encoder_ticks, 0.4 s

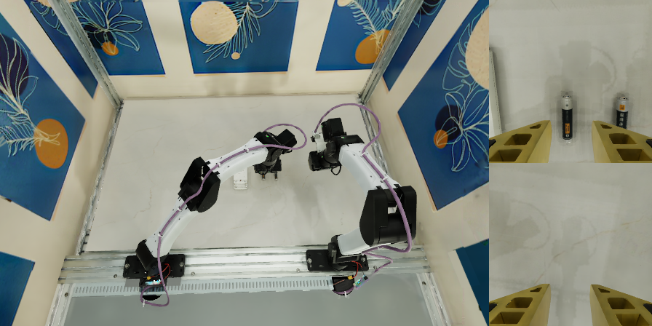R joints 6 84 61 -47 -2 -4, 320 -275 106, 32 5 -95, 16 -99 0, 27. L joints -53 141 128 -67 -12 -50, 342 -85 45, 26 0 -96, -2 -100 0, 27. Camera -176 3 956, 51 -1 -86, -3 -100 -1
2118,3005,2740,1509,2031,2001,27,1447,3654,3499,1288,1911,1474,27

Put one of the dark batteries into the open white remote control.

2118,3005,2740,1509,2031,2001,28,1447,3654,3525,1256,1915,1473,28
